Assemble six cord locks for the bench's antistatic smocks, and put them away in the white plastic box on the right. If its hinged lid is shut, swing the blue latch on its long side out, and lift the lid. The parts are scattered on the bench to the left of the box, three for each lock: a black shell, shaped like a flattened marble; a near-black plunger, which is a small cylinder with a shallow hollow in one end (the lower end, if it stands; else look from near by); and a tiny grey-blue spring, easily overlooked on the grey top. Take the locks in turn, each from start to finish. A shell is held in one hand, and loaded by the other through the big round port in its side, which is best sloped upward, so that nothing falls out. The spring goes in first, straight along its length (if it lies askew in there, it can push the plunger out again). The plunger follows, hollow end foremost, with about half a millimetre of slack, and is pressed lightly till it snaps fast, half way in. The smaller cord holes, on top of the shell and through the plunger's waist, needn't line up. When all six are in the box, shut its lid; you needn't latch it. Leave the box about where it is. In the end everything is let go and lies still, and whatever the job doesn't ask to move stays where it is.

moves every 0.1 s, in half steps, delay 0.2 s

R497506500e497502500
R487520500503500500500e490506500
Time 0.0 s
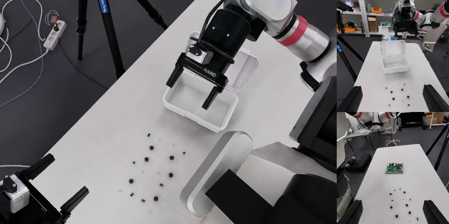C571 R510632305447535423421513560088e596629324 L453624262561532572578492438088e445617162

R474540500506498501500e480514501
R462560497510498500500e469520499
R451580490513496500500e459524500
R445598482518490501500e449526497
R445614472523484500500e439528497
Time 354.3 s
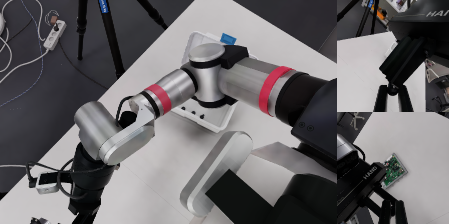C571 R446663244463574444482553583006e523624314 L452668243536530589578438489014e455609144

R505504493497496490494
R505504493498496491494
R505504493497496492494
R505506493497496492494
R505504493498496494494
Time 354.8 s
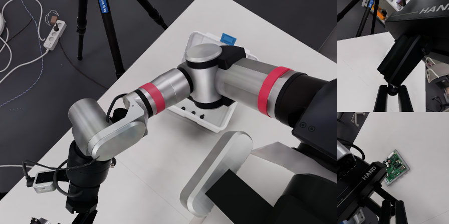C571 R446663244469575441483557581006e521623313 L452668243536530589578438489014e455609144

R505504493499496493494e490488500
R505504493498496491494e490486500
R506506495497496492494
R505506493498498494494
R508506494
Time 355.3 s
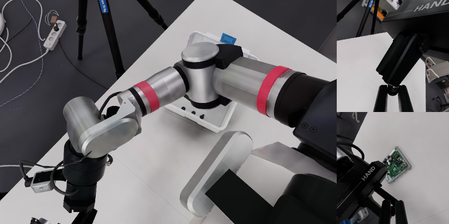C571 R446663244474575439485559579006e519621312 L452668243536530589578438489014e455609144

R509506493
R511506494
R509506495
R508506494
R508506494
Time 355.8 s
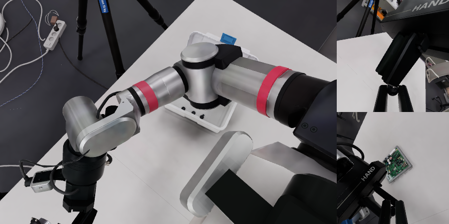C571 R446663244475575439485559579006e519621312 L452668243536530589578438489014e455609144

R508506494
R508506494
R508506494
R508506494
R508506494
R508506494
R508506494
R508506494
R508506494
R506504495
R506500498
R508500497
R506502495
R505502496
R505502496
R506502495
R505502496
R505502496
R505502496
R505502496
R505502496
R505502496
R505502496
R505502496
R503502498502500506494
R503502498506504513494
R504500499505506516494
R506500498507504515494
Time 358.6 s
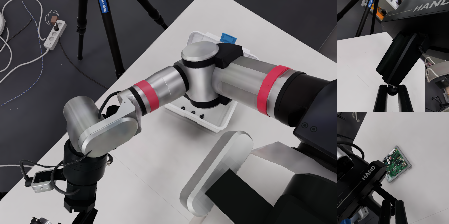C571 R446663244471575441484557581006e520621313 L452668243536530589578438489014e455609144

R504500499508504517494
R504500499506506518494
R504502499506506518494
R504502499506506518494
R504502499507504515494
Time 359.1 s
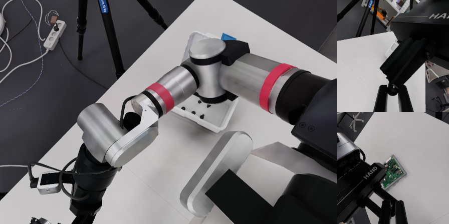C571 R447662244458574447480550585006e524623316 L452668243536529589578438489014e455609144

R506500498507504515494
R506500498506506518494
R506500498506506518494
R506502498505502509494
R506502498
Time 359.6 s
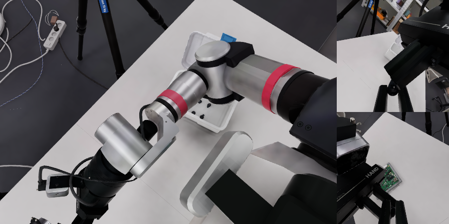C571 R447662244444569455478540589006e528627317 L452668243536529589578438489014e455609144

R506502498
R506502498e509514493
R506502498e508516491
R505502496498500497494
R505500496
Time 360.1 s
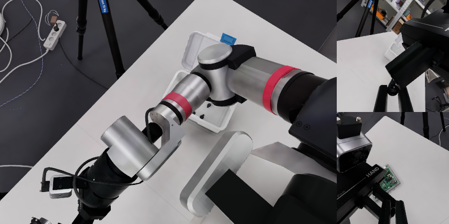C571 R448662244441568456477538589006e530629317 L453668243536529588578438488014e455609144

R505500496498498497494
R503502498497496492494
R503502498494496489494
R502502499496496488494
R500502497496496488494
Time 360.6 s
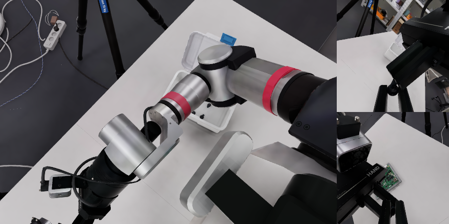C571 R448662244445569454478541588006e530629316 L453668243536529588578438488014e455609144

R500502497496496488494
R500502497494496489494
R500502497495496491494
R500502497495498491494
R502502496497498490494
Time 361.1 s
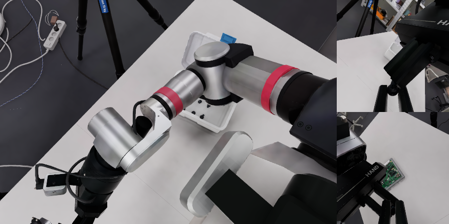C571 R448662244453572449479547586006e527626316 L453668243536529588578438488014e455609144

R502502496497496490494
R502502496495496491494
R502502499495496491494
R500502497495496491494
R500502497497496490494
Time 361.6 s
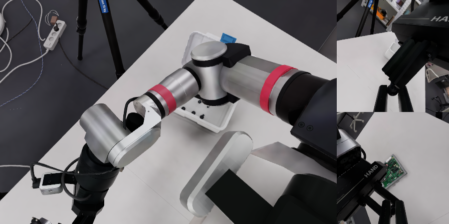C571 R448662244460574446481551584006e525625316 L453668243536529588578438489014e455609144

R500502497497498490494
R502500499497498492494
R502500499498496494494
R500500497498496494494
R499500498498498494494
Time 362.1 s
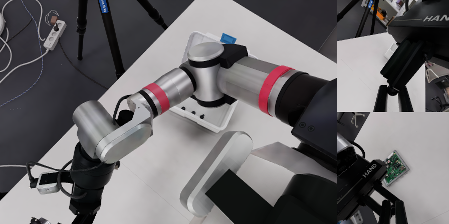C571 R447663244467575443483555582006e522623314 L452668244536529589578438489014e455609144

R499500498498498494494
R499500498498498494494
R499502498498498494494
R499500498496498495494
R500500500496498495494
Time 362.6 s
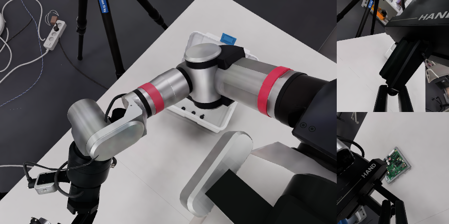C571 R447663244472576441484557581006e520622313 L452668244536529589578438489014e455609144

R500500500498498494494e491486502
R499502498498498494494e488484502
hold
R500502500
hold
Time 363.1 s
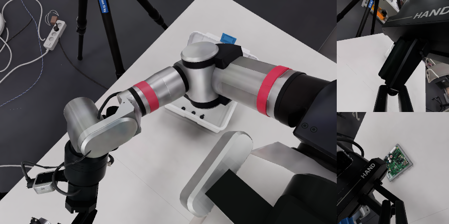C571 R447664244476575439485560579006e519620313 L452668243536529589578438489014e455609144

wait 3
R500500500
R498500501
R496498501
R496498501
R496498501
hold
hold
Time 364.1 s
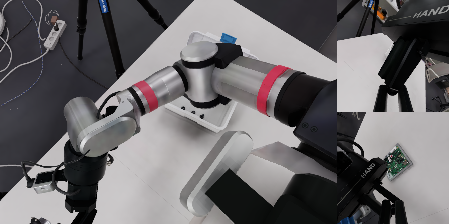C571 R447664244477575438485560579006e519620312 L452668243536530589578438489014e455609144

hold
hold
L500500500500502500515
L500500500500502500515
L503502500500500500512
L502504499
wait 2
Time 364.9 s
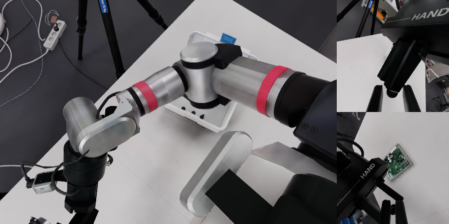C571 R447664244477575438485560579006e518620312 L452668244536529589578439489028e455609144

hold
R497492505
R493486511
R490486510
R494492515
R498496517
R500498513
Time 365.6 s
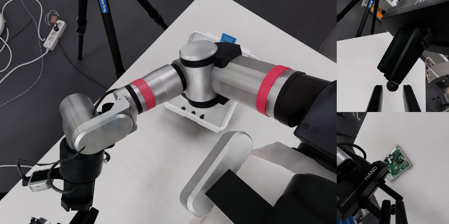C571 R445662245477575438485560579006e518619313 L452668244536529589578438489028e455609144

R502498512
R500498513
R500498513
R503500510
R504502512
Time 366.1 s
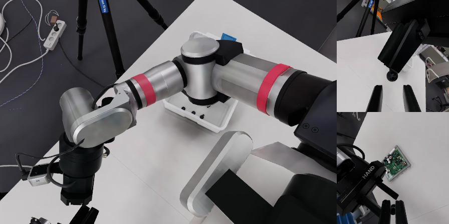C571 R445661248477575438485560579006e518618314 L452668244536529589578438489028e455609144

R503502510e504492512
R505504509e504492512
R502502509
R503502508
R502502506
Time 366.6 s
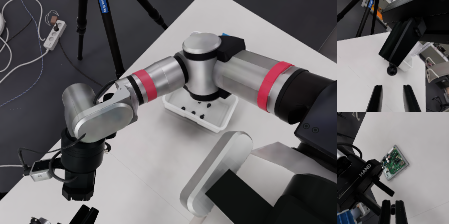C571 R446661250477575438485560579006e519617316 L452668244536529589578438489028e455609144

R503502508
R503502508
R503502508
R503502508
R505502509
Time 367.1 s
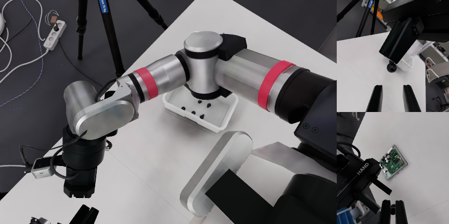C571 R446662252477575439485560579006e520617317 L452668244536529589578438489028e455609144

R503502508
R503502508
R503502508
R503502508
R502500503
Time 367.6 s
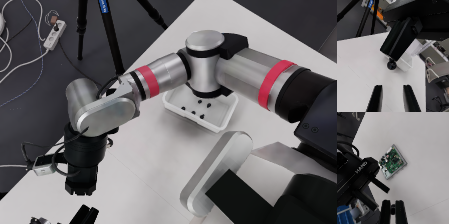C571 R447662253476575439485560579006e520617317 L452668244536529589578439489028e455609144

hold
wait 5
R501502504e501500502
R502508516502498503494e508504507
R505518532505496506494e517508512
R509528547506494508494e525510519
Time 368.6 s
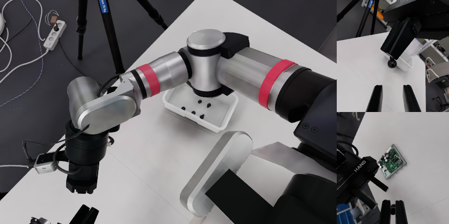C571 R447662255476575438484560579006e522618318 L452668244536529589578439489028e455609144

R514536560509494511494e533512522
R520542573510492513494e542514528
R527550583514490514494e548516528
R535554592517488515494e555516531
R544558598517486515494e560514531
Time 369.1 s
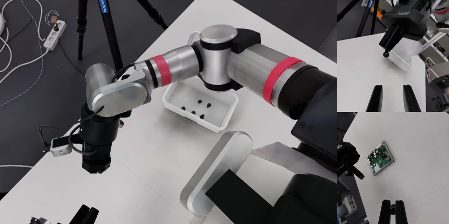C571 R451671269474577442473551581006e529620324 L452668244536529589578439489028e455609144

R554562603518484514494e565512530
R565564604523482513494e569508529
R573564605524480511494e574506528
R583562605524476511494e575502524
R592558603525476509494e577498523
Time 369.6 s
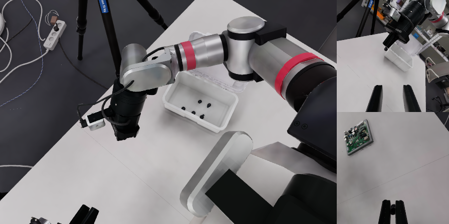C571 R467688298472584454451529582006e548623332 L452668244536529589578439489028e455609144

R598554598525474506494e575494520
R601548591525472503494e571490515
R601542586524472501494e568486512
R601534578521472501494e564482510
R597528571520474499494e559480510
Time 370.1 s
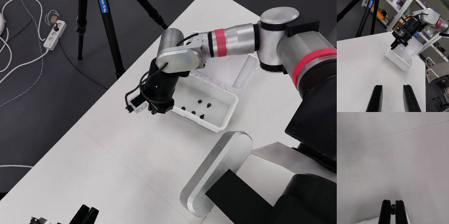C571 R490700320477591465432510573006e564622336 L452668244536529589578439489028e455609144

R590524562519474498494e552480507
R579518552516476498494e544482504
R570512544513480497494e535484503
R556508535510482497494e530486502
R540506525508488497494e518490501
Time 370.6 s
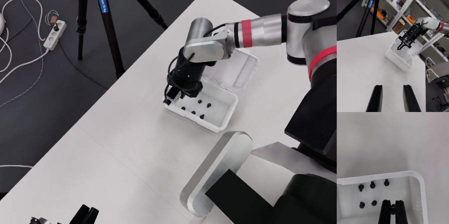C571 R513706336485596476416501555006e578617338 L452668244536529589578439489028e455609144

R524504514504494499494e511494501
R511502507e506496501
hold
hold
hold
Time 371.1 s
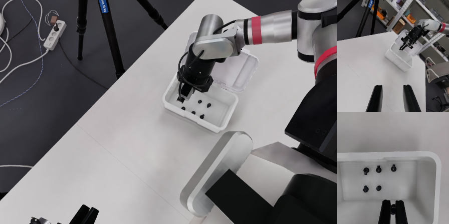C571 R521707341488597479412500548006e582615339 L452668244536529589578439489028e455609144

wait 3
R500512500
R500524500
R500520497
R500520497
R499526498
R498532497
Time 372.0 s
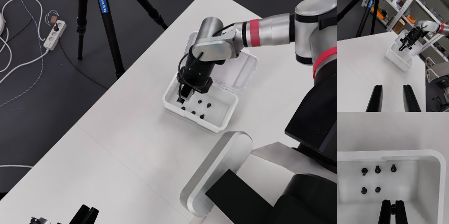C571 R521710341488597479412499548006e581617338 L452668244536529589578439489028e455609144

R499530498
R497530500
R497522500
R498522497
R497526500
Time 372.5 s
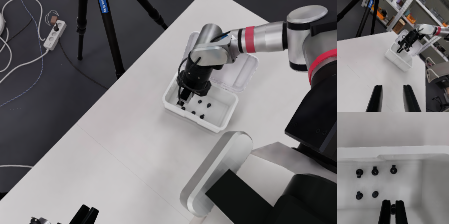C571 R521717341488597479412500548006e578621336 L452668244536529589578439489028e455609144

R499530498
R497530500
R498530497
R498522497
R499520498
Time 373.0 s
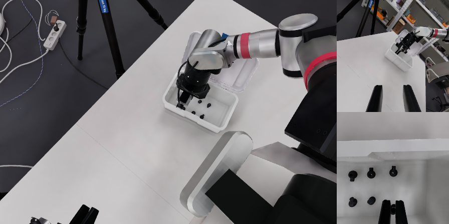C571 R521724341488597479412499548006e576625334 L452668244536529589578439489028e455609144

R497522500
R498514497500500500514
R498504497500500500513
R497500500500498500509
hold
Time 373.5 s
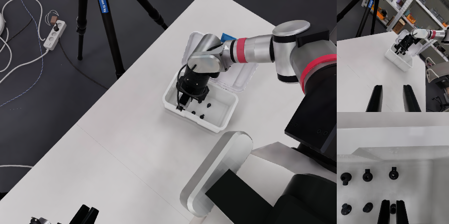C571 R521729341488597479412500548012e573628332 L452668244536529589578439489028e455609144

hold
hold
R500488497
R502476499
R505472503
